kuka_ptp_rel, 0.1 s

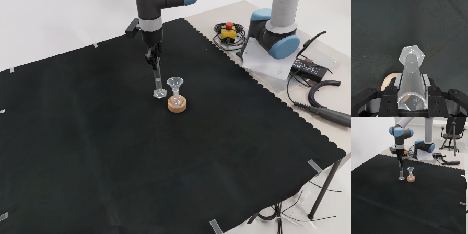R joints -194 -80 107 -116 -90 29, 538 5 181, 0 0 -100, -68 -74 0, 23. Camera 798 709 720, -28 -59 -76, -88 47 -5

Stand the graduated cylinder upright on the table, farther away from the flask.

PTP_REL {A1 -1.21, A2 -0.52, A3 0.86, A4 -0.32, A5 0.00, A6 -1.21}
GRIP(0.4)
